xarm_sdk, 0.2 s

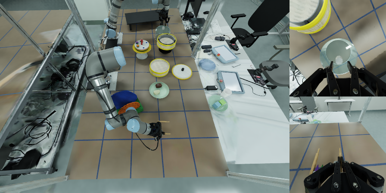R 558 -939 89, 70 -2 -71, -4 -100 -1, 8. L 673 375 179, 0 0 -100, -87 49 0, 54. Camera 424 -1125 998, 0 49 -87, 100 -1 -1
right.set_servo_cartesian([557.8, -938.6, 88.7, -179.4, -44.7, -2.7])
right.set_gripper_position(79)
left.set_servo_cartesian([673.1, 374.6, 179.4, 179.8, 0.1, -119.4])
left.set_gripper_position(523)

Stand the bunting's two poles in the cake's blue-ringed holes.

right.set_servo_cartesian([551.1, -889.4, 160.7, -179.5, -44.7, -2.6])
right.set_gripper_position(4)
left.set_servo_cartesian([673.2, 374.6, 179.5, 179.7, 0.1, -119.4])
left.set_gripper_position(520)
